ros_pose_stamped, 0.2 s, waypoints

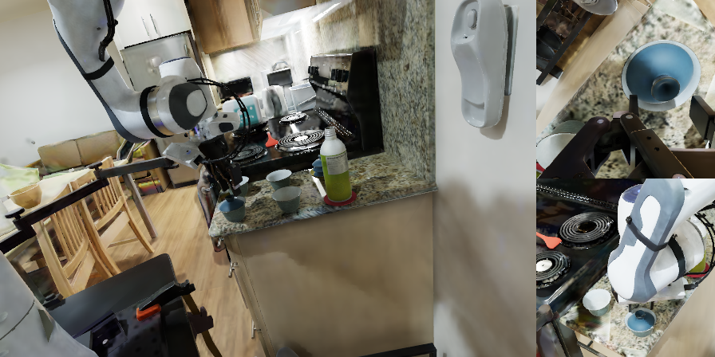R 412 310 92, 11 12 -99, -24 97 9, 51. Camera 229 -386 393, 36 85 -38, 85 -47 -23
pose: {position: {x: 0.4117, y: 0.3096, z: 0.0918}, orientation: {x: -0.119, y: 0.990, z: 0.051, w: 0.060}}
gripper: {position: 0.0509}

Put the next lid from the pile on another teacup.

pose: {position: {x: 0.4807, y: 0.3131, z: 0.1011}, orientation: {x: -0.099, y: 0.992, z: 0.043, w: 0.062}}
gripper: {position: 0.0504}
